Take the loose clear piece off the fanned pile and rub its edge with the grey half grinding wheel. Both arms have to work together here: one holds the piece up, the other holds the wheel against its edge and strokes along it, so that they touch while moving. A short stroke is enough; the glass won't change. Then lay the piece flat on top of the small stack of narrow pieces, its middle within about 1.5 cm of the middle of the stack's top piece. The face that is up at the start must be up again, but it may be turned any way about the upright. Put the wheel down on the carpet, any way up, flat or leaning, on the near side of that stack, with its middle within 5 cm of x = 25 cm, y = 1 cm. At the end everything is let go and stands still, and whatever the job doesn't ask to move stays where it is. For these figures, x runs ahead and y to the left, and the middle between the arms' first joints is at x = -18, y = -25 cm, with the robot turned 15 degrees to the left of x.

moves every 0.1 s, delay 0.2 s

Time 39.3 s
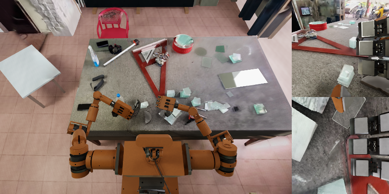C562 R546836396532594507529497404025e636798310 L469803392515550585593463505044e388783329

R500503500
R499502499
R499502500
R500503500
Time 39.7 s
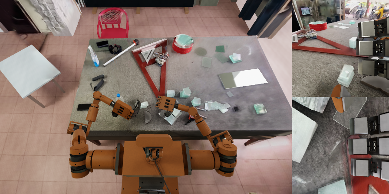C562 R546836397532594507528497404025e636798310 L469803392515550585593463505044e388783329

R500503500
R500502500
hold
hold
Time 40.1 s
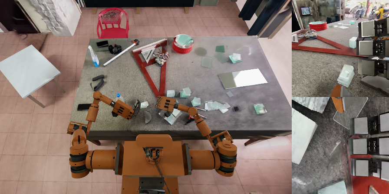C562 R546837397532594507529497404025e636798309 L469803392515550585593463505044e388783329

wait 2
R499501500501499501500
R499502500
R498502500501500502500
R498501501502500502500
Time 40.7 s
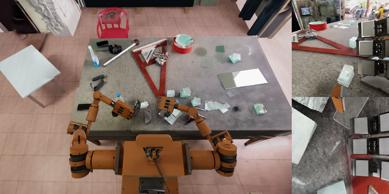C562 R546838397531595508529498404025e636799309 L469803392515550585593463505044e388783329

R498502500502499502500
R498502500
R498502500501499502500
R498501500502499502500
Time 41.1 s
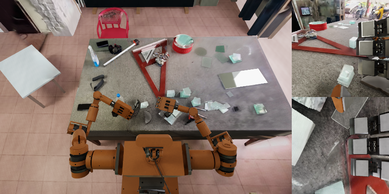C562 R545839397529595511530502405025e635799308 L469803392515550585593463505044e388783329

R499501499
R499501500
R500502500
hold
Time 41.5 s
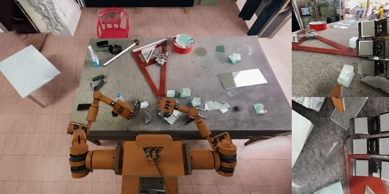C562 R545839397528595512531504405025e635800307 L469803392515550585593463505044e388783329

R500502500
R500502500
R499502500
hold
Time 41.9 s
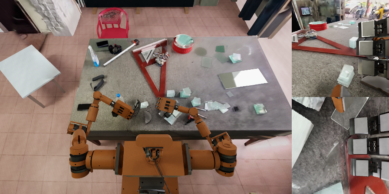C562 R545840397528595513531504405025e635800307 L469803392515550585593463505044e388783329

R500502500
hold
R500500500
R500500500
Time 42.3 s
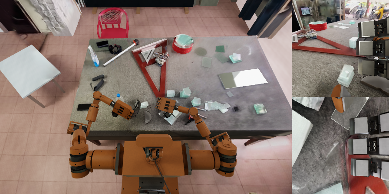C562 R545840397527595512531504405025e634800307 L469803392515550585593463505044e388783329

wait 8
R500501500
R497501498500498500500
R495500496500497501500
R495500496500497501500
R496501496500497500500
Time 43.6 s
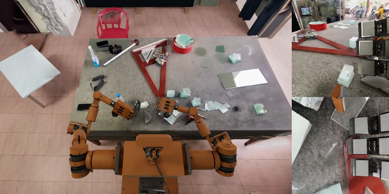C562 R544840397526596513533504406025e634800308 L469803392515550585593463505044e388783329

R496500496500497500500
R496500496500497500500
R497501497
R497500497500498500500
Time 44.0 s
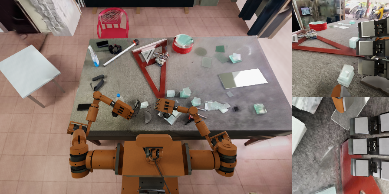C562 R542841395525596515536505407025e633800308 L469803392515550585593463505044e388783329

R497500497
R497501497500498500500
R498501497
R498500497500498500500
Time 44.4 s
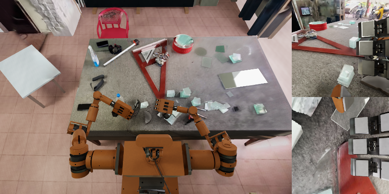C562 R541841394525596516539505408025e633799309 L469803392515550585593463505044e388783329

R498500498
R499500498
R499500498499499500500
R499501498499498500500
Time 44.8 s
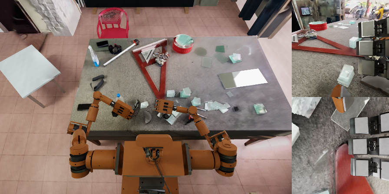C562 R540841393525596516541505409025e632799309 L469803392515550585593463505044e388783329

R499501498
R498500498
R498500498500499500500
R498500498
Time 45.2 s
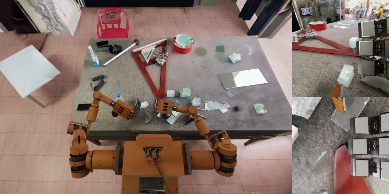C562 R540841393524596516542504409025e632799310 L469803392515550585593463505044e388783329

R498500498500498500500
R499501498
R499500498
hold
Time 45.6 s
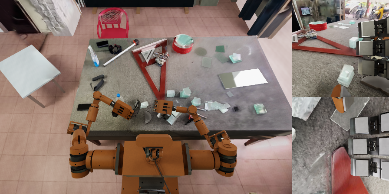C562 R539841392524596517544505410025e632799310 L469803392515550585593463505044e388783329

hold
hold
R500501500
R500500500
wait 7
R497500496500498500500
R494501493500496500500
R493500491500494500500
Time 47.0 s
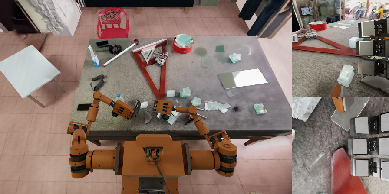C562 R538841391524596517545505411025e632799311 L469803392515550585593463505044e388783329

R494500491500494500500
R494500491500495500500
R494500491500495500500
R495500490500495500500
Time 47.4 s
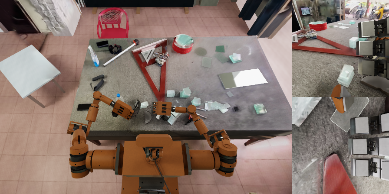C562 R536841388523596519551505414025e631798312 L469803392515550585593463505044e388783329

R495500490500495500500
R495500490500495500500
R495500490500494500500
R495500490500494500500
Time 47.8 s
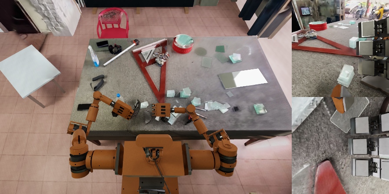C562 R533841383521596520558505419025e630798313 L469803392515550585593463505044e388783329

R496500490500495500500
R496500490500495500500
R496500490500495500500
R496500490500495500500
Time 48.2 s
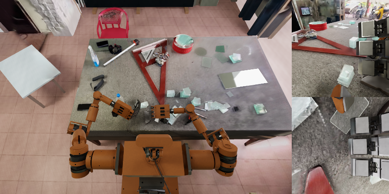C562 R532841379519596522564505424025e629798314 L469803392515550585593463505044e388783329

R496500490500494500500
R496500489500494500500
R497500489500495501500
R497500490500495501500
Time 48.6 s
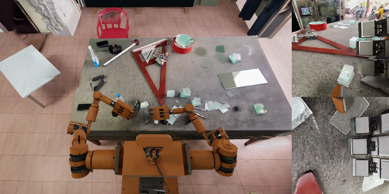C562 R530841375518596524570505429025e628797315 L469803392515550585593463505044e388783329

R497500490500495500500
R497499489500495500500
R497499489500495500500
R498500490500494500500
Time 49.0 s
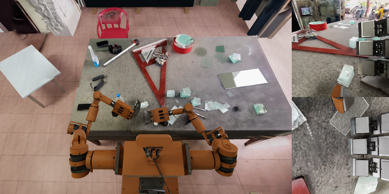C562 R529841371515596525575505434025e627797316 L469803392515550585593463505044e388783329

R498500491500495500500
R499500494500497500500
R499500495500497500500
R499500493500496500500
